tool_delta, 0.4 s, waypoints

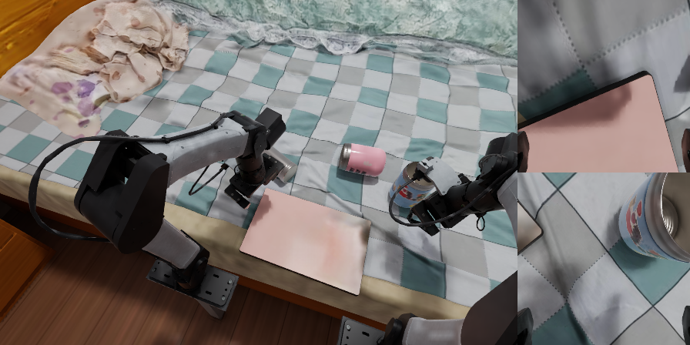R 377 570 301, -9 94 34, 85 -11 51, 98. L -11 620 380, 10 99 8, 67 -13 73, 98. Camera 699, -1 82 58, 100 1 0

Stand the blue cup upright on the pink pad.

R554557487478526568500 L471591471471505588500
